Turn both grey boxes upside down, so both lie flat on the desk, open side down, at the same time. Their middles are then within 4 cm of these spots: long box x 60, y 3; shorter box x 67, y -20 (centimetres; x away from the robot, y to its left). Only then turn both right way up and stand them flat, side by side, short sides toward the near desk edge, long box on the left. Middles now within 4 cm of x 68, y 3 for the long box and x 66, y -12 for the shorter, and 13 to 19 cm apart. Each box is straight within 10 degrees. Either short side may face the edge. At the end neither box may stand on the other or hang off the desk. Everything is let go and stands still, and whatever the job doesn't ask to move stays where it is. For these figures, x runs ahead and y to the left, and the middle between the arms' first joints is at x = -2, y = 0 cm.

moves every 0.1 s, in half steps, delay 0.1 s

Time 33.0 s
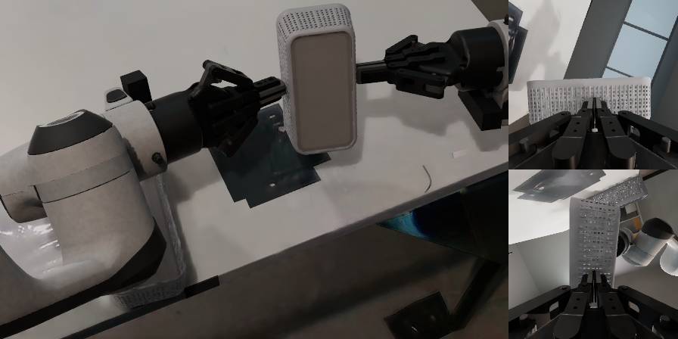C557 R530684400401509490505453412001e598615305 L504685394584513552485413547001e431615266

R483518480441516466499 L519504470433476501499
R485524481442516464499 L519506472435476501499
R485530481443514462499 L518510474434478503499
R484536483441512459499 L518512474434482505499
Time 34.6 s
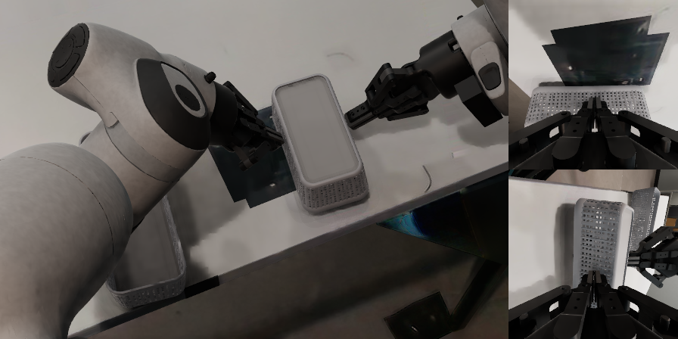C557 R530709399421558482445419481001e582611306 L504710391562576521470498595001e457613270

R485530495489492495499 L520498504495500494499
R500500500500500500499 L500500500500500500499
R500500500 L500500500
hold
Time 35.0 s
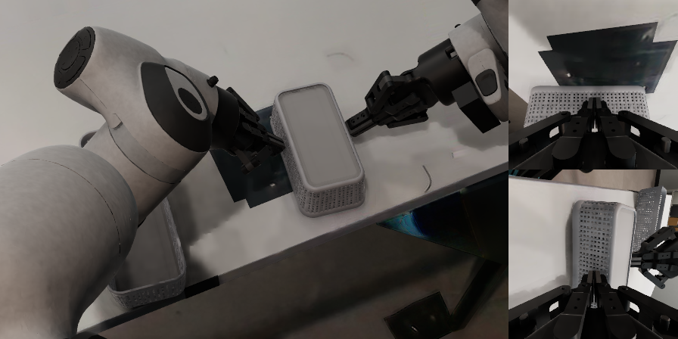C557 R531711399421558482445419482001e582613307 L504711392562576521470498595001e457615271

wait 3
R506498502494494498499 L487500494499500498499
R513498504491490495499 L477500487495502494499
R525498507491490495499 L465500483495502494499
R538502511491490495499 L456498480495502494499
R548500514492494491499 L451480481
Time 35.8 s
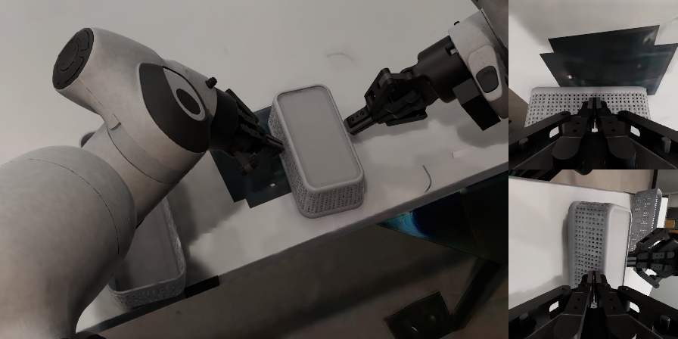C557 R531709399420556479447417481001e582614308 L503713391562576520470500595001e457615271

R554496516492496491499 L451458483
R548458514495496488499 L457420483500500494499
R541422510496496486499 L466384481502502492499
R497406489498496480499 L434372463503500489499
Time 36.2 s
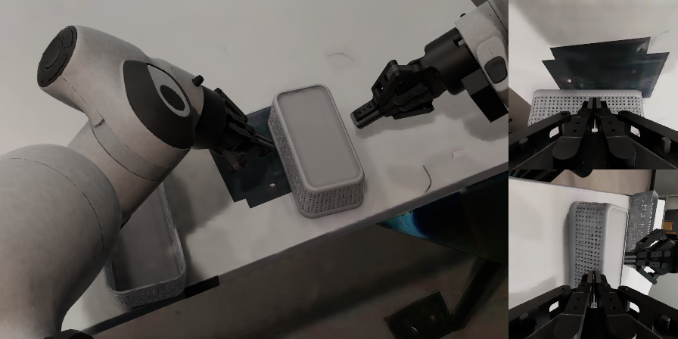C557 R533705401420556478447417481001e582613307 L500708392563575520470499596001e454613270

R458398466499498475499 L398376444502500486499
R411428440501498469499 L355412419501500484499
R379462422502498465499 L327448400501500484499
R366492412502500465499 L320472392501500484499
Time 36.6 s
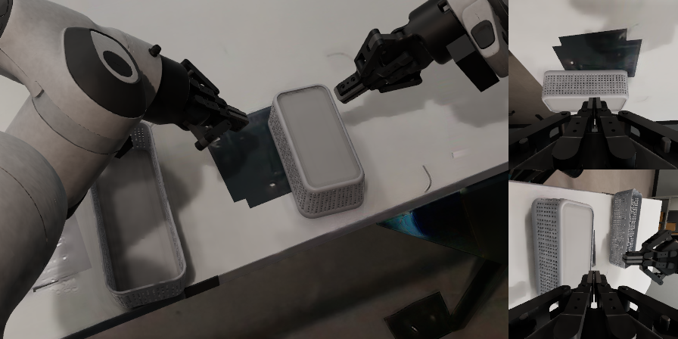C557 R516691396425563478441422480001e575604300 L482694386568570522470499596001e447605263

R367508408504500466499 L325484389503500484499
R376516413504500466499 L335490390503500482499
R384516421506502466499 L342490394503500482499
R401524435507502471499 L364502405505500483499
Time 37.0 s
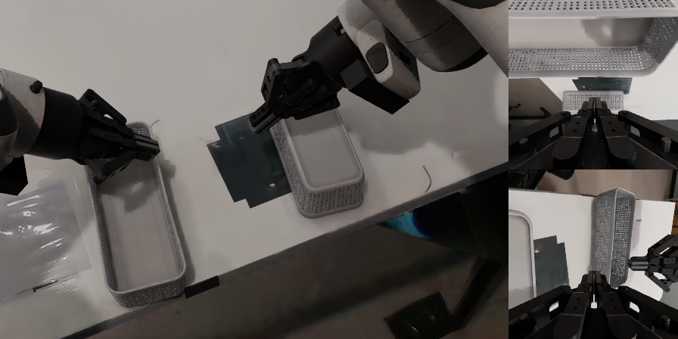C557 R489693382433571479432430478001e564597293 L457696374573565522471500596001e437601258

R416532448506502473499 L381514416505498485499
R444542464505502476499 L412522432504498487499
R466546480504504478499 L438526444504498487499
R496532499505504483499 L465514462503498489499
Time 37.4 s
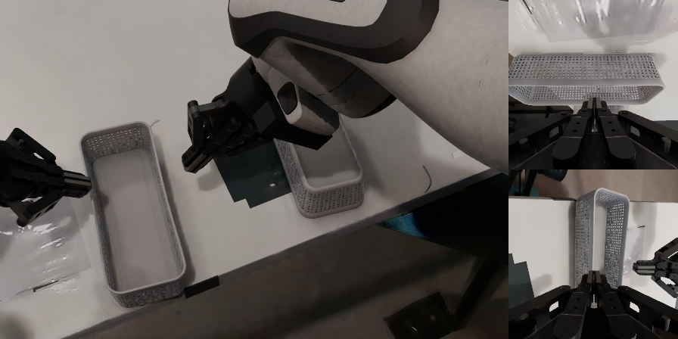C557 R476698373438576480428435476001e558595289 L443701367575562522471501596001e432601255

R513520512504504487499 L483502474503500490499
R523510521503502489499 L491490481504500493499
R524504524503502490499 L493482483504500493499
R524504524503502490499 L492480485504498493499
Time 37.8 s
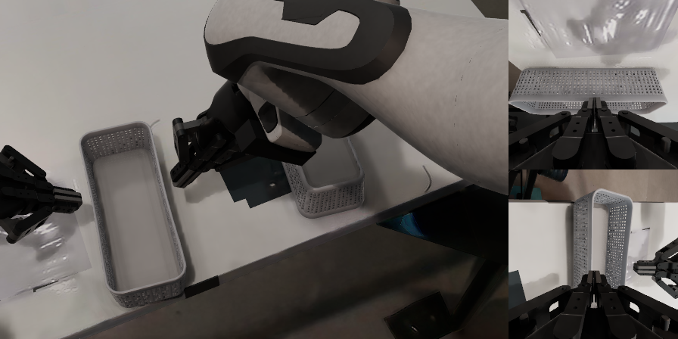C557 R475700372440577480427436476001e557595289 L442703365576562522471501596001e430602256

R524504524503502490499 L492480485504498493499
R521502521502502492499 L490482484504498495499
R512498516 L491486483
R503498511 L494488484
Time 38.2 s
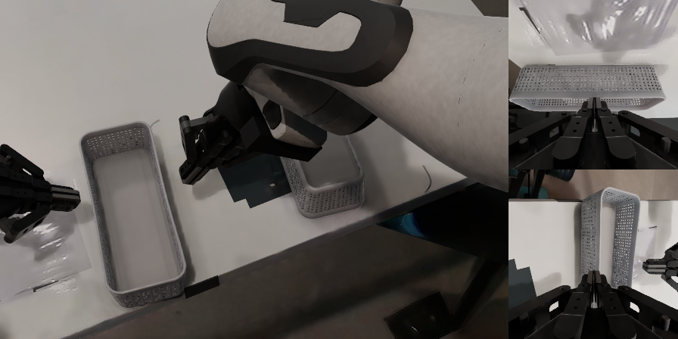C557 R478700374442580482424440476001e557595289 L441702365577559524471500596001e429602255

R498500506 L500492487
R496502501 L504494493
R496504499 L505498497
R496504499 L504502501
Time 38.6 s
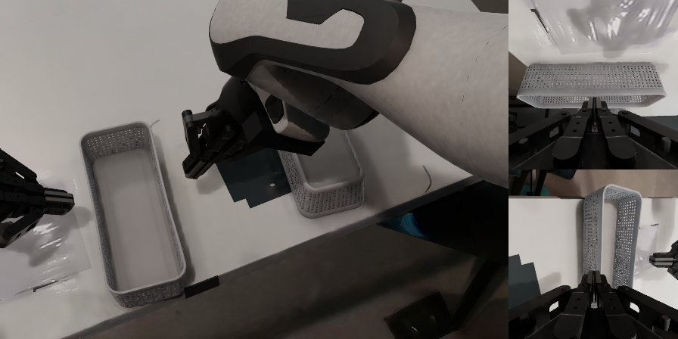C557 R478700375443580483424440476001e557595289 L441700363577559524470500595001e429600253

R496504499 L503504505
R496502499 L503504505
R496500499 L502504507
L500504506
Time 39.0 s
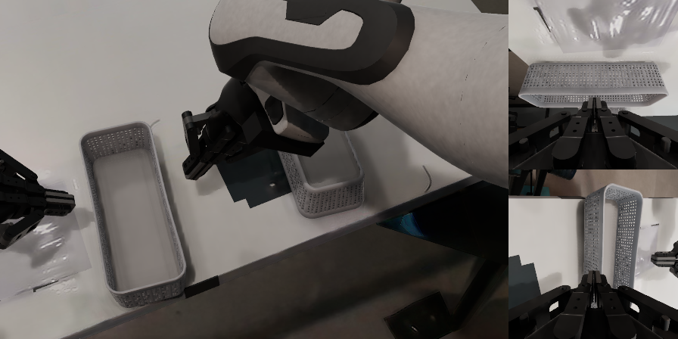C557 R478700375443580482424440476001e557595289 L441700363577559524470500596001e430600253

L500504506
L498504506
L498504506
L498504506
L498504506
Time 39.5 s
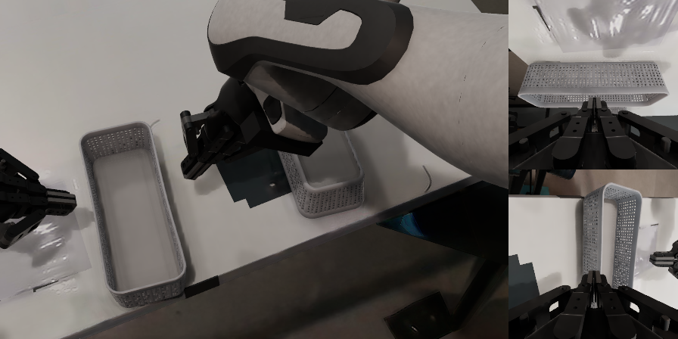C557 R478700375443580482424440476001e557595290 L441700363577559524470500596001e430600253

L499504504
L499504504
L499504504
R493524488499504502499 L492526498500504500499
R485544479499506502499 L487544494500508500499
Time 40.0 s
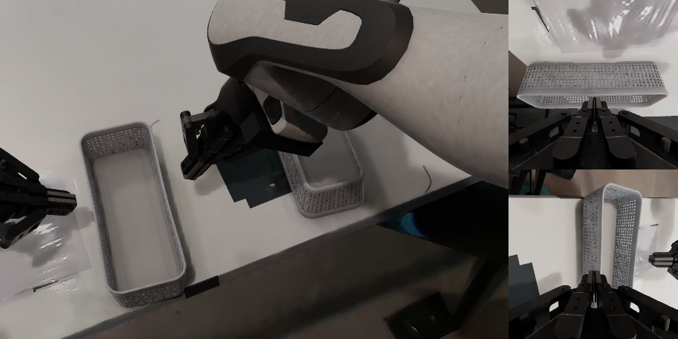C557 R477701374443580482424440476001e557596290 L441702363577559524471500596001e429601254

R485544479499508502499 L487544496500508500499
R484552485501508502499 L492552498498506499499
R484550491501508502499 L498548499
R485544495503508505499 L502544501
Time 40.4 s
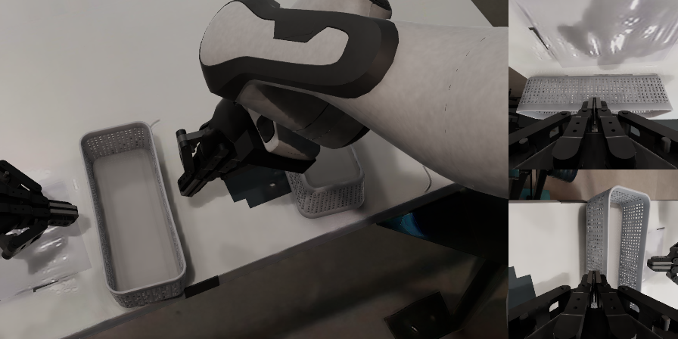C557 R476708372444581481423441477001e556597291 L441708363578558523472501596001e428604256

R482536499503506505499 L505534504
R480526498503506505499 L509524505
R483514501504506507499 L507512506
R480506502504506507499 L508504507
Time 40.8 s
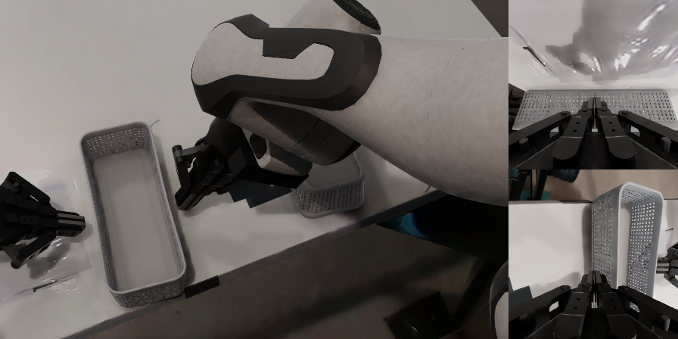C557 R475713371444581480422441478001e555599293 L442714363578558522472501596001e428606258

R480500504504506507499 L508500507
R480500504505506506499 L507498504
R480500504505506506499 L507498504
R479500506505506506499 L507498504
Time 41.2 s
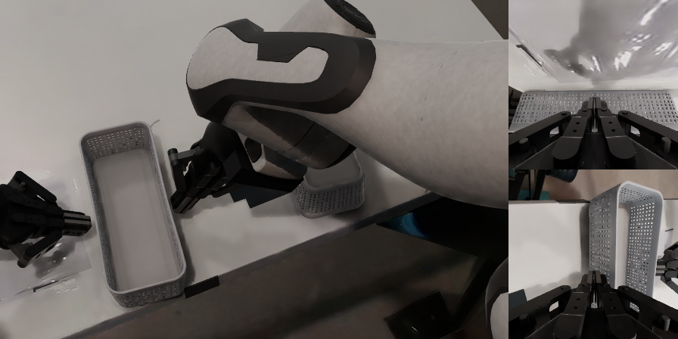C557 R473713370444581481422441478001e554600293 L444714363578559521473501596001e428607259

R479500506504506507499 L507496504
R481500507504506507499 L509496505
R481500507504506507499 L509496505
R479500506504506507499 L511496505
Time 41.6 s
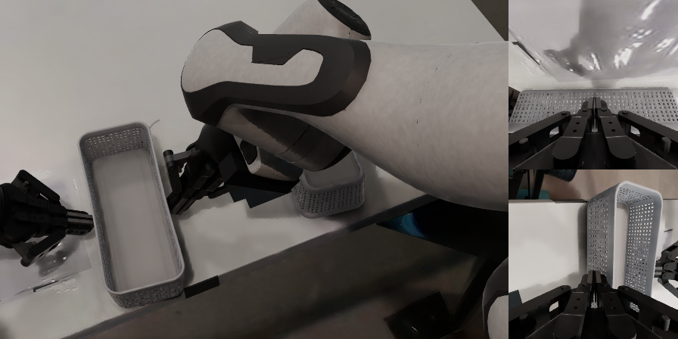C557 R472713370444581481422441478001e554600292 L444714364578559521473501596001e429607259

R475500505504506507499 L513496504
R475500505502506507499 L513496504
R476500503502506507499 L513496504
R476500503502506507499 L513496504
R476500503502506507499 L513496504
R476500503502506507499 L512496502
R477500501502506507499 L512496502
R477500499502504507499 L513496500
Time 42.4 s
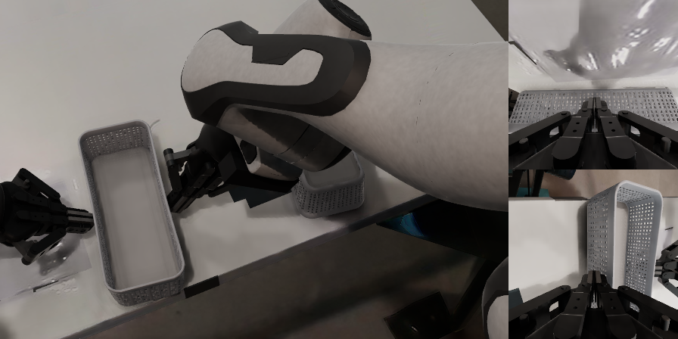C557 R472713371443580482422441479001e554600293 L444714364577560522473500596001e429607259

R478500498503502505499 L515496498
R480500498 L516496496
R480500498 L516496496
R480500498 L516496496
R480500498 L516496496
R480500498 L516496496
R480500498 L516496496
R480500498 L516496496
R480500498 L516496496
R480500498 L516496496
R480486498506502508499 L516484496503502497499
R482474497509502511499 L516470496509502497499
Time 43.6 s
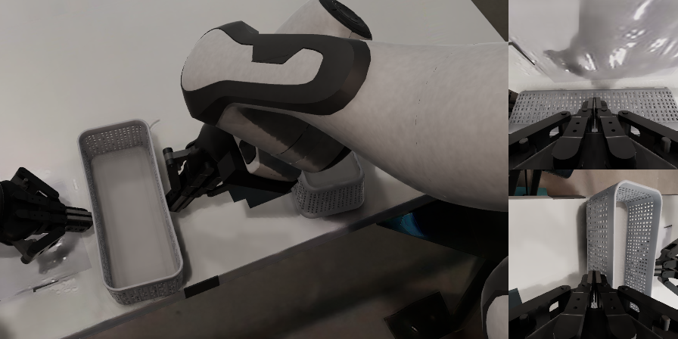C557 R472713371443580483422440479001e554600292 L444714365577560523472500596001e429606259

R483456495517500520499 L516452494518504495499
R484438489522500525499 L518434489525504495499
R487422481528498531499 L522422482533506493499
R491412474531496534499 L526416475540508491499
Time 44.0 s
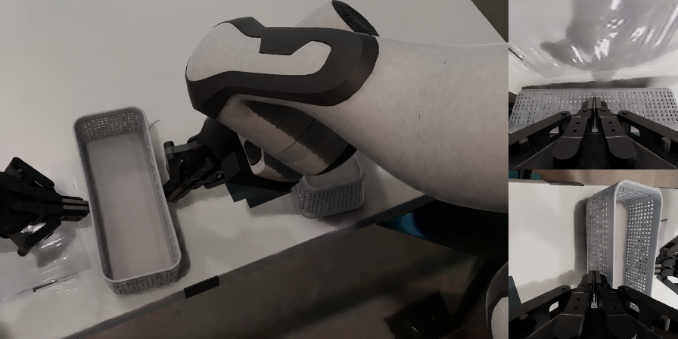C557 R471709374435576490428436473001e555598291 L442708368577556530472489595001e428604257

R495408469538494541499 L528418469548510492499
R496408465543490544499 L531422466555510491499
R498412464546486547499 L531430466559512493499
R498418464549484546499 L533434466561514493499
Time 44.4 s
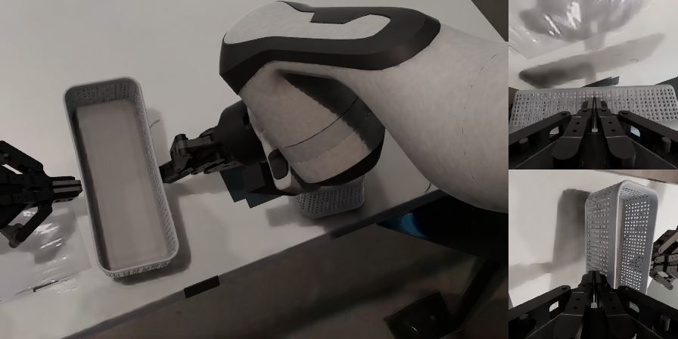C557 R471699374420561503444429457001e561593288 L443698368579544542473463589001e427600252

R496424463549480546499 L533438468561518493499
R494426465549476546499 L530442469562520496499
R493428467549472546499 L528446471562520496499
R492430470551470547499 L526448475562522496499
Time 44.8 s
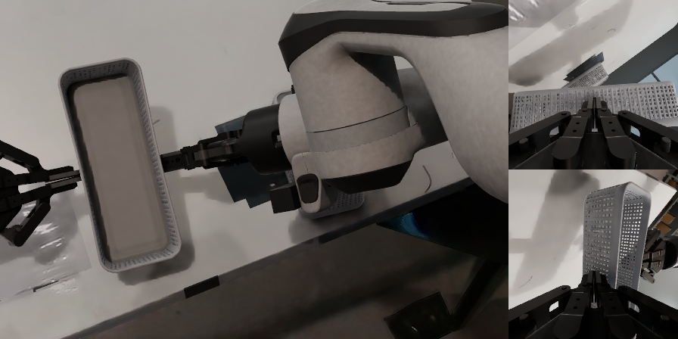C557 R472692373409541508464433435001e566591288 L444690367583528548478437575001e425598248

R492434472551470545499 L528454477561522498499
R489442476552470543499 L524460482563524500499
R487452480552468541499 L523468486563524500499
R484458485554466541499 L522472490563526500499
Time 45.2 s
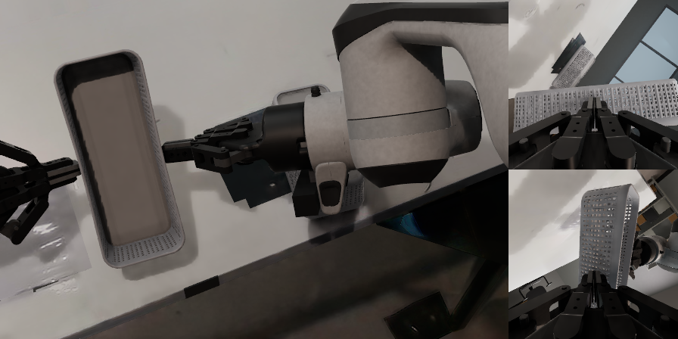C557 R473684371402520501489451414001e571593291 L446683364588514546487415550001e422599248

R483464489555464539499 L520476496562526502499
R482468490556460538499 L520482498563528504499
R482474490557458534499 L522488496563530506499
R483478489558456530499 L523494494562532510499
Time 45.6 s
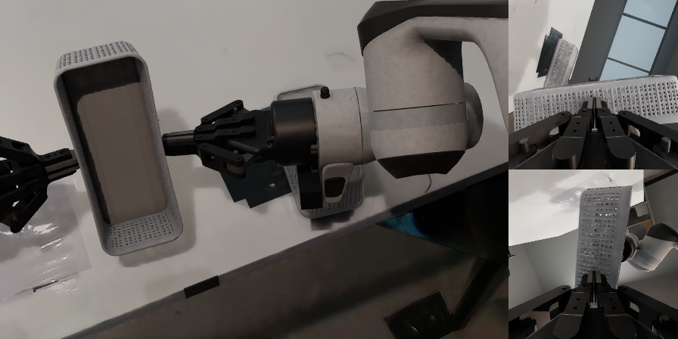C557 R473681372401505489510477403001e573599297 L447679365592503540494403522001e418604250

R483484487559454526499 L521500492561534514499
R483488487560454524499 L521504492560534516499
R484492485561454520499 L519508491559534518499
R486496485559454518499 L517512493559534520499
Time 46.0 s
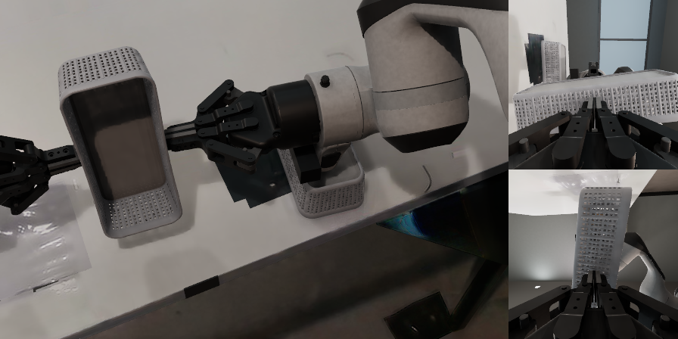C557 R474680373404502473527504404001e574606303 L448678365595500530502400496001e416609252

R486502485561454514499 L514516494556532521499
R485506487562454510499 L512522493555532525499
R486512490564456509499 L512526493555530527499
R486514490565456505499 L515530492556532529499
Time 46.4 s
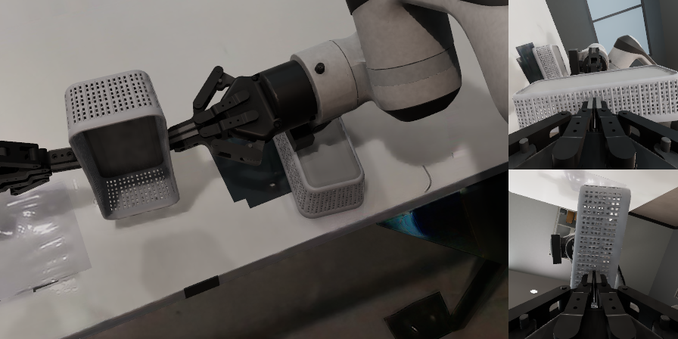C557 R474681373411509456544533417001e573613307 L448680365598505520511406467001e415613255

R487518488564458502499 L516534490555530531499
R487520488565460501499 L516536490553530533499
R487522488566462497499 L516540490552528534499
R487526488566462495499 L516544490552526536499
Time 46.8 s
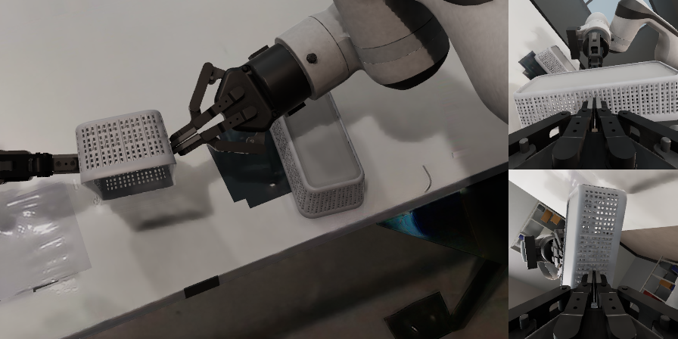C557 R475686373421528445559559445001e568616308 L449684365598516511520424438001e416615257

R484528489567466493499 L515550492551524540499
R484530489567470491499 L515554492550522542499
R484528485568474489499 L514554489549520544499
R485524479569476487499 L515552484549518546499
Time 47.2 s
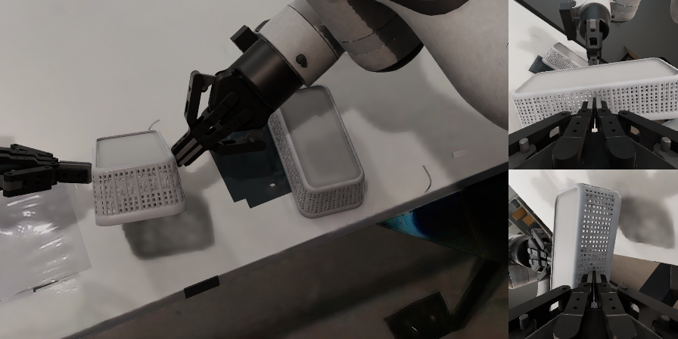C557 R475693374429546447566569471001e565615307 L448690367595529511526445420001e418614258

R490524472570478483499 L517554478548516548499
R492522464570480481499 L519556470546516549499
R494520458564484482499 L521554465541514546499
R493516452559486484499 L522550463537512543499
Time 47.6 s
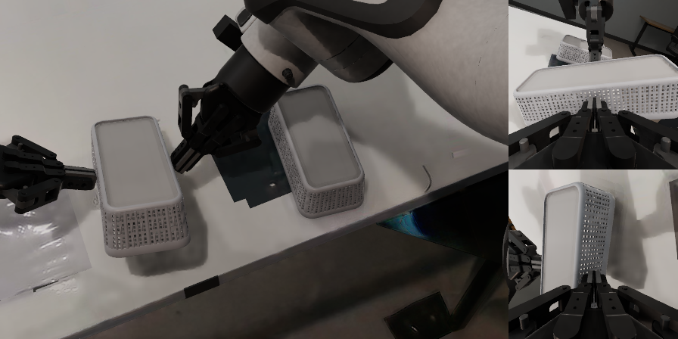C557 R474701377438570465574567504001e561607301 L448698368587546519532478408001e421609256

R494518450550490486499 L524550463530512538499
R496522451541490487499 L525552464526510533499
R497526453533492489499 L526552468520508525499
R497530455526492491499 L527550473515508519499
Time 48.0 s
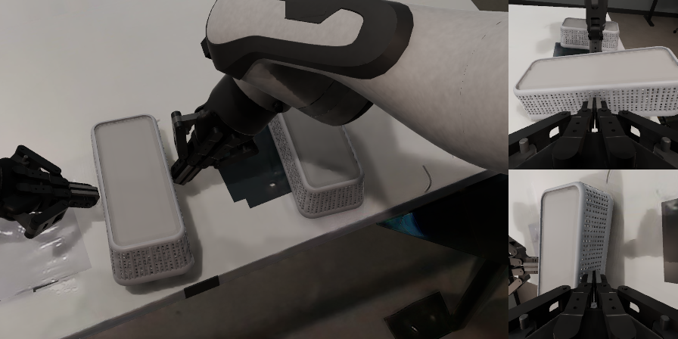C557 R474706375442579479577561518001e559601296 L447705366579556524532495405001e424605255

R495522461516492494499 L525538478509506511499
R494512465509494497499 L526526483505504504499
R493502469505494497499 L522514488
R492498472 L521508492
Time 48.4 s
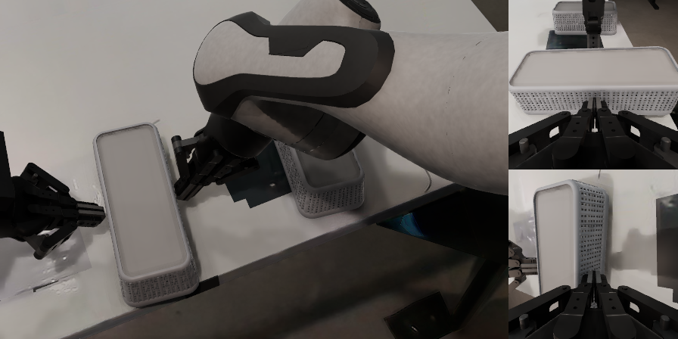C557 R475711374444581483578558522001e558600295 L448711364577559525531499405001e425604255

R489496474 L521508494
R489496474 L518508495
R495500475 L512510493
R500502479 L507512492
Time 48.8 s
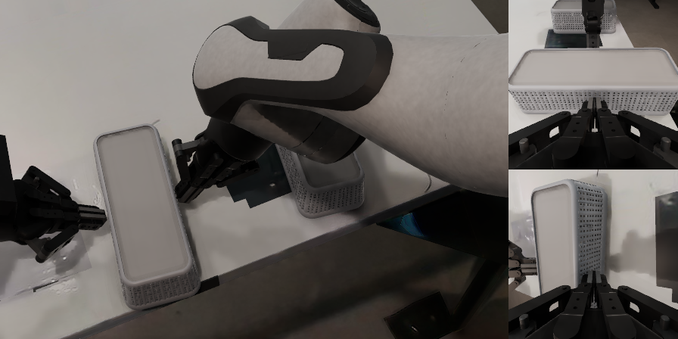C557 R475712373444581483578558522001e558600294 L448711364577559525531500405001e425604255

R511500483 L497512489
R521500485 L485510487
R529498488 L477510485
R536498490 L470508483
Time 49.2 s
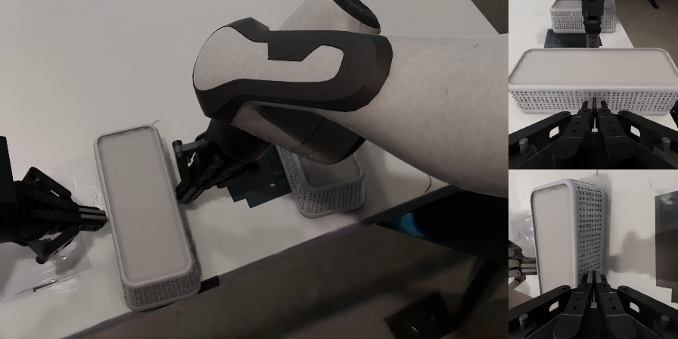C557 R475712373445582483578558523001e558600295 L448712364577559524531500405001e424604255

R536498492 L470508483
R534496491 L472504483
R532496491 L475502486
R530494490 L477500487
